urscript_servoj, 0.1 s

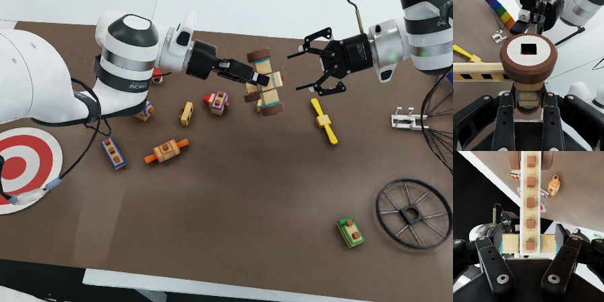R joints 41 16 -37 -107 77 95 18, 559 -84 240, -14 91 -39, -70 -37 -62, 69. L joints -15 7 -13 -116 -84 115 64, 517 -11 252, -7 -95 -30, -58 -20 79, 32. Camera -7 8 859, 49 6 -87, 10 -99 -1
servoj([0.7115, 0.2823, -0.6457, -1.8625, 1.3451, 1.6513, 0.3146]) # right
rq_move(55) # right
servoj([-0.2590, 0.1286, -0.2195, -2.0267, -1.4637, 2.0086, 1.1178]) # left
rq_move(163) # left

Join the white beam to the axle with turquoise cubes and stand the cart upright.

rq_move(54) # right
servoj([-0.2599, 0.1296, -0.2245, -2.0247, -1.4937, 2.0074, 1.1460]) # left
rq_move(254) # left
